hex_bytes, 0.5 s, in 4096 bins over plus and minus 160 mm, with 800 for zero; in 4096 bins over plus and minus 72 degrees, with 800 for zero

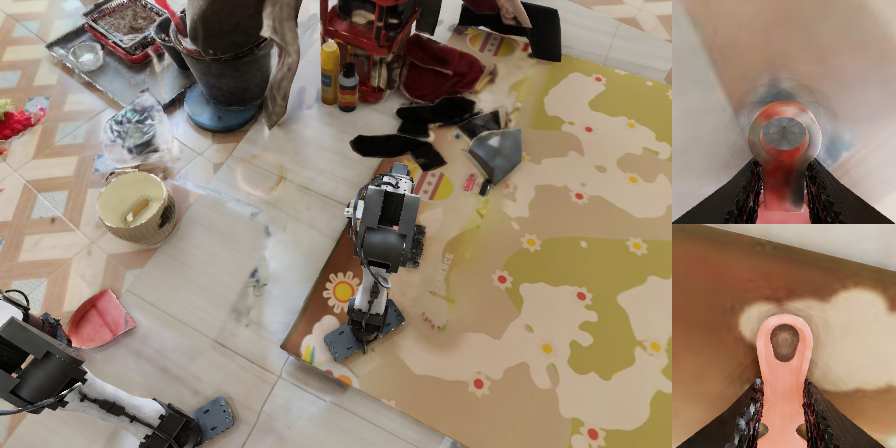R 105 1010 522, -18 98 4, 27 1 96, 28. L -659 1009 212, -5 100 -5, -70 0 71, 30. Camera 1027, 0 88 48, 100 0 0

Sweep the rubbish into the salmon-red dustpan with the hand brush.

800800800800800800FFF8047FF7FC800800800FFF
